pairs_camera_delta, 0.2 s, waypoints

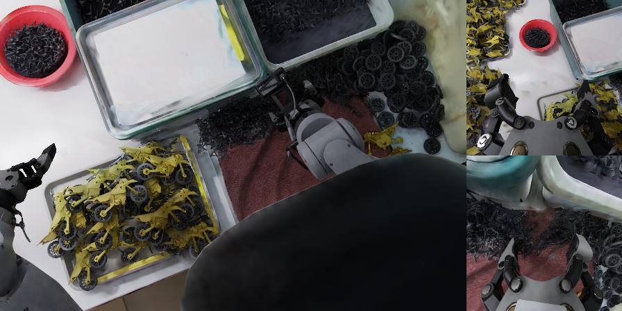R 131 -125 940, -18 -46 87, 80 -58 -14, 99. L -394 -12 743, -10 -73 68, 99 -11 2, 121. Camera 944, 0 -15 -99

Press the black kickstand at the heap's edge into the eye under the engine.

R: position x=+0 y=+1 z=+4 rotation rx=-0.2 ry=-0.4 rz=+0.5 grip=+1
